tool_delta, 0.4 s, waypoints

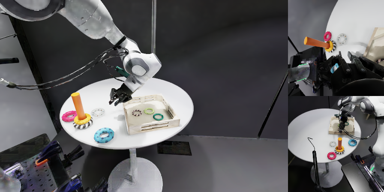R -174 422 681, -69 72 5, 65 59 48, 33. Camera 530, 0 49 87, 100 1 0

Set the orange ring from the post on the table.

R484438602518485546497
